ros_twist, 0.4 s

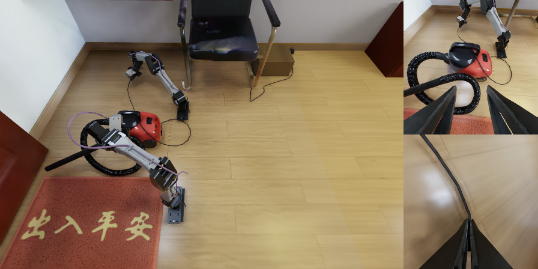R 448 -690 38, 53 21 -82, 80 -43 41, 3. L 250 74 340, 6 -80 -60, -100 -9 2, 50. Camera -146 661 1146, 0 -57 -82, -100 0 0

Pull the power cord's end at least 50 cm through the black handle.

right_twist: {linear: {x: 0.000, y: 0.001, z: 0.000}, angular: {x: 0.00, y: 0.00, z: 0.00}}
right_gripper: {position: 0.000}
left_twist: {linear: {x: 0.001, y: 0.000, z: 0.003}, angular: {x: 0.00, y: -0.01, z: 0.00}}
left_gripper: {position: 0.051}
